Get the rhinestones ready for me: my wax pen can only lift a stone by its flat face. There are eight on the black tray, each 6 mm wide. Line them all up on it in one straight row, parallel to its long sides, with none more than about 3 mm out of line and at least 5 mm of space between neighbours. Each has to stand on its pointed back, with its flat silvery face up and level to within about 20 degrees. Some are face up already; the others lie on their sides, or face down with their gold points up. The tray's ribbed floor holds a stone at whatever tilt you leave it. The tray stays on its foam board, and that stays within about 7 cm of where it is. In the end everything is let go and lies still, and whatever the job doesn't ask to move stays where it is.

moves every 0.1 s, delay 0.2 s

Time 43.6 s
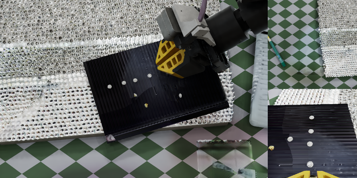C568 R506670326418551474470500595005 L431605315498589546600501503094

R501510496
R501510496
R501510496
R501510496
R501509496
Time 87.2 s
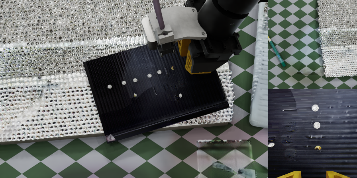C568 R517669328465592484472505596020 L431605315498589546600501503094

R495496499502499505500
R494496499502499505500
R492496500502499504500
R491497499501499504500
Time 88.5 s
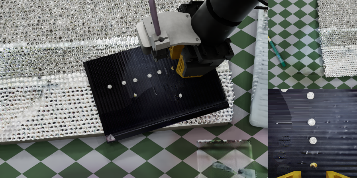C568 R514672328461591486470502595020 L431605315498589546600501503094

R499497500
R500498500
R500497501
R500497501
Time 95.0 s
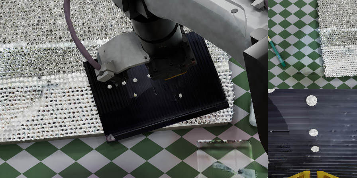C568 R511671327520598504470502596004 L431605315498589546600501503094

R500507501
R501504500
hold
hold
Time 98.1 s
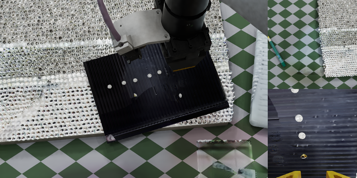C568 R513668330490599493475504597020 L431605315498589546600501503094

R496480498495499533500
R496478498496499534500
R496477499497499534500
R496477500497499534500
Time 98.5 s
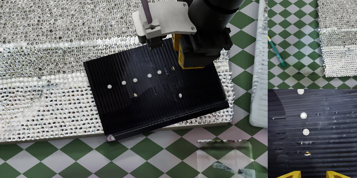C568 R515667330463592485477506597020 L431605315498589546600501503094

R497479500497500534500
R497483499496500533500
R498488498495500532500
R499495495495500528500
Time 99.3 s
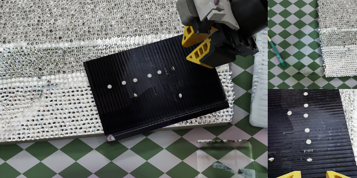C568 R517665329425563480477503597020 L431605315498589546600501503094

R494504497500501507500
R495503497499502506500
R495503498499502506500
R494503497499501505500
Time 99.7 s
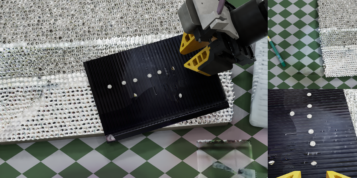C568 R516669328423560481477501597020 L431605315498589546600501503094

R493503496498501505500
R493502497498501505500
R494499497497501505500
R495497498498501504500
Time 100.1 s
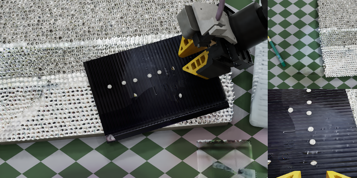C568 R516671328422560481476500597020 L431605315498589546600501503094

R495496498498501504500
R495496498498501504500
R496496498498501504500
R496496499499501504500
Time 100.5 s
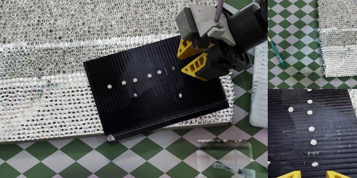C568 R515671327422560481477501597020 L431605315498589546600501503094

R497497499499501503500
R498498500
hold
hold
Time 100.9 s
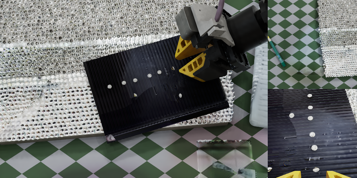C568 R514670327420557481478502597020 L431605315498589546600501503094

hold
hold
R499502500
R496505500
R495507499
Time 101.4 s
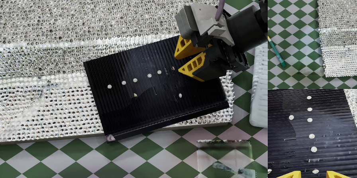C568 R514670327420556481478501598020 L431605315498589546600501503094

R496506498
R496507498
R495507498
R495507497
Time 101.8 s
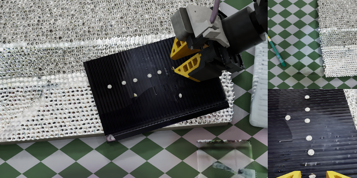C568 R512672328420557481477500597020 L431605315498589546600501503094

R497504497
R500503498
R501502499
R501502499
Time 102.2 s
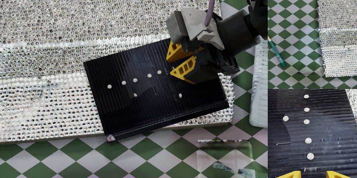C568 R511673327420557481478501597020 L431605315498589546600501503094

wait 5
R501501500500500500485
R501501500500500500485
R501501500500500500494
hold
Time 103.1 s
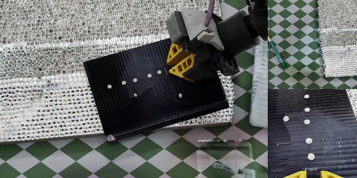C568 R511673327420556481478501597004 L431605315498589546600501503094

hold
hold
R501495500500500499507
R501489500
R500482501501500498500
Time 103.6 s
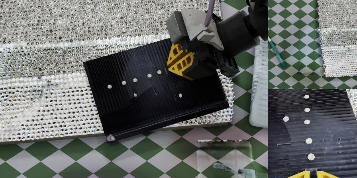C568 R511673327420556481478501597004 L431605315498589546600501503094

R500475502503500497500
R500475506506500491500
R499475509510499485500
R498478509512498479500
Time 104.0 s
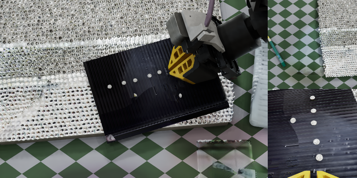C568 R512672325421558479478506597004 L431605315498589546600501503094

R499481509512498475500
R502483510512499473500
R504483511513499472500
R504483511514500471500
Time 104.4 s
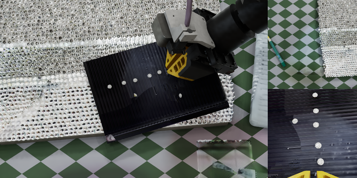C568 R510670325436574479475505597004 L431605315498589546600501503094

R504482512514500471500
R505481513515500471500
R506480514516500472500
R507479515516500472500
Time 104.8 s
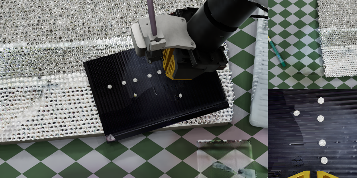C568 R510670324464592482472507596004 L431605315498589546600501503094

R506478515517500472500
R506478517518500473500
R507481516517500473500
R507485516517500473500
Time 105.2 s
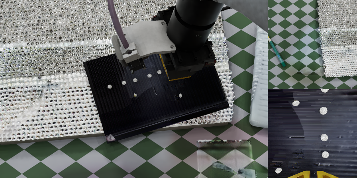C568 R511669324488599489470507595004 L431605315498589546600501503094

R506489516516500473500
R506494513514500476500
R506495513513501479500
R504497514511501486500
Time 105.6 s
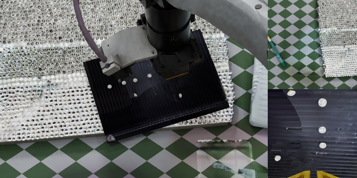C568 R511669325516599499469506595004 L431605315498589546600501503094

R501499514509501492500
R499500512508500496500
R498500510507500498500
R497501507506499498500
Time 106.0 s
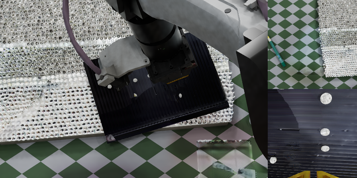C568 R513671325524597502470505595004 L431605315498589546600501503094

R499501504504499497500
R499503503503499497500
R499504503503500498500
R499505503504500498500
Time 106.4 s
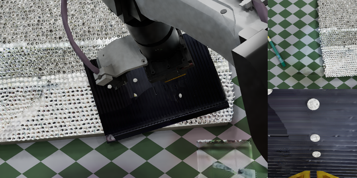C568 R512672326524597504470504595004 L431605315498589546600501503094

R499502503503499498500
R500499503503499497500
R500498503503499498500
R500498503503499498500
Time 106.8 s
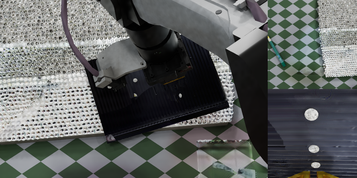C568 R512674326524597504471503596004 L431605315498589546600501503094

R500497503503499498500
R500498503503499498500
R500498503503499498500
R500498503
R501498502
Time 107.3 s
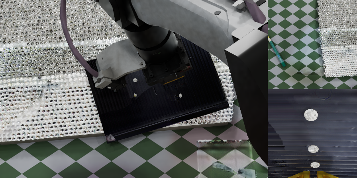C568 R511674327525597506470502595004 L431605315498589546600501503094

hold
hold
hold
hold
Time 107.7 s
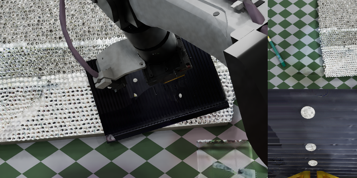C568 R512674327526596507469501595004 L431605315498589546600501503094

R499499500500500500525
R499499500500500500525
R499499500500500501514
hold
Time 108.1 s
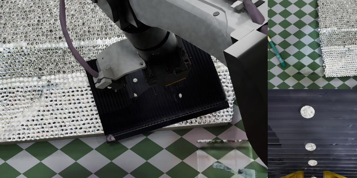C568 R512674327526596507470501595028 L431605315498589546600501503094

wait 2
R498494502
R498490503
R496481506
R494473508
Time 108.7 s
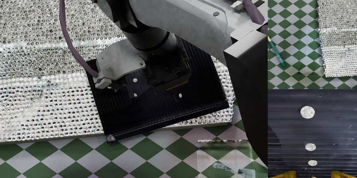C568 R512673327526596507470501595029 L431605315498589546600501503094

R500472502500499506500
R507475494498497510500
R518477481496495515491
R523478475495494518491
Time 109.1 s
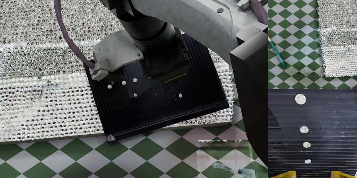C568 R511668327525597506468502595029 L431605315498589546600501503094

R520482478495494517494
R509495480494493516500
R502506481494493515500
R500507483495495513500
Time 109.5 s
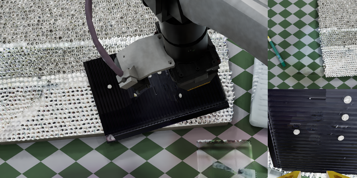C568 R518664320511599503465501594020 L431605315498589546600501503094

R497505488496496510500
R494502495499498508500
R493502497500499506500
R495502497499499504500
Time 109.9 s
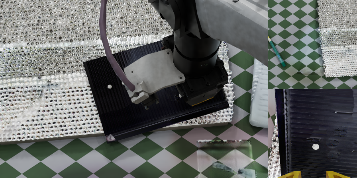C568 R518668317502600499461502592020 L431605315498589546600501503094

R496502497499499503500
R496503497499500503500
R495506496499500503500
R495507495498500502500
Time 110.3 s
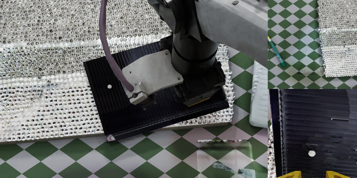C568 R517669317501600500461500592020 L431605315498589546600501503094

R495506494498500502500
R496505495497500502500
R498504494497500502500
R498504495497500501500
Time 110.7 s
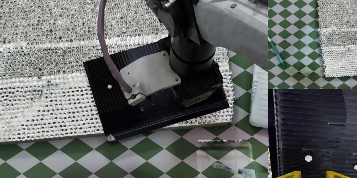C568 R516670317500600501461499592020 L431605315498589546600501503094

R498503495
R498503495
R499503496
R499502496
R500502497
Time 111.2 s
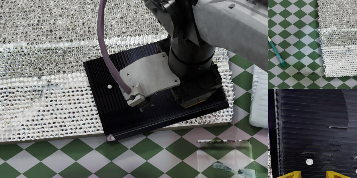C568 R516671317499600499461500592020 L431605315498589546600501503094

hold
hold
hold
hold
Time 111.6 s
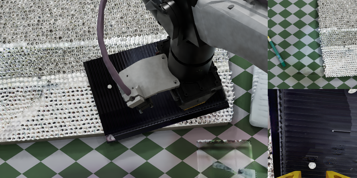C568 R515671315499600498461502592020 L431605315498589546600501503094

R499502499
R498505499
R498507499
R497507500
R496507500
R497504501
R498502502
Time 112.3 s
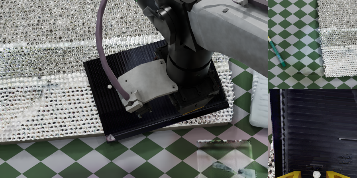C568 R515674315499600497460502592020 L431605315498589546600501503094

R499500503
R499500503
R499500503
R499500503
R499500502
R500500500500500500500
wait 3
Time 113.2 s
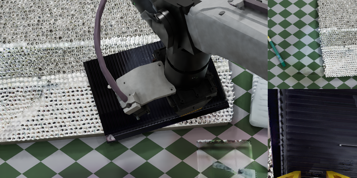C568 R515674315499600497461502592020 L431605315498589546600501503094

R500500500500500500485
R500500500500500500485
R500500500500500500495
hold
hold
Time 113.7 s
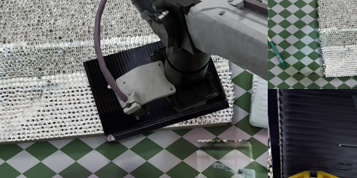C568 R514674315499600497461502592004 L431605315498589546600501503094

hold
R499495501500500500507
R498490502
R497482506
R494473510502500502500
R493474515501501508500
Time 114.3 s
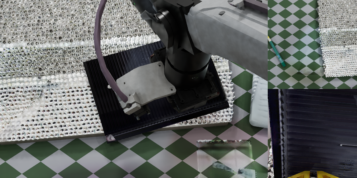C568 R515673314500600496461504592004 L431605315498589546600501503094

R495478514498501513500
R498481513495502519500
R501481516494502522500
R501482516493501525500
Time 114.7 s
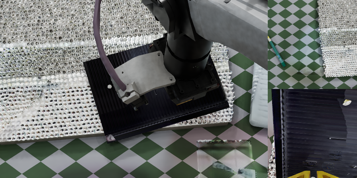C568 R514669317489599492463504593004 L431605315498589546600501503094

R499483516493500527500
R499487515493500527500
R499488515493499528500
R499487516494500528500
